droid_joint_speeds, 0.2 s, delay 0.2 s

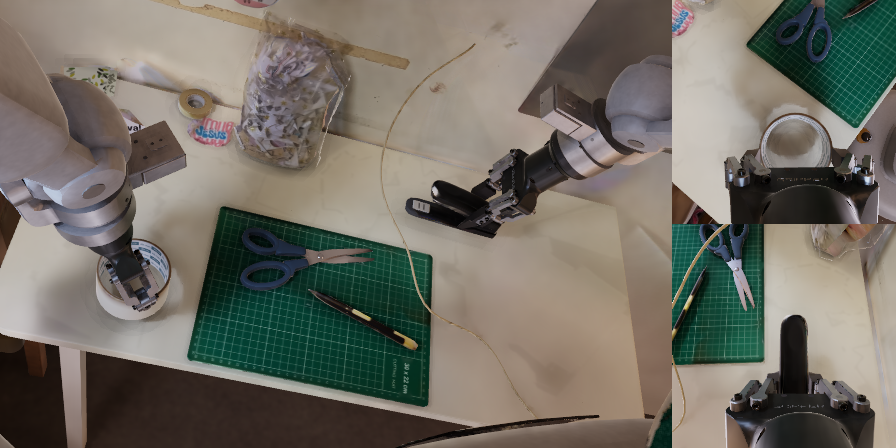R joints -134 -47 49 84 70 -4 -34, 488 -310 60, 11 33 -94, 95 -32 0, 31. L joints -50 -62 129 -108 -97 20 6, 408 137 61, 9 -22 -97, -92 -38 0, 79. Camera 7 191 846, 48 -32 -81, -18 -95 27

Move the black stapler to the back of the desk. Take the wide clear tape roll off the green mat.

[-0.17, 0.05, 0.14, -0.26, -0.13, 0.07, -0.15, 1.00, 0.08, -0.01, 0.00, 0.05, 0.01, -0.04, -0.02, 0.33]
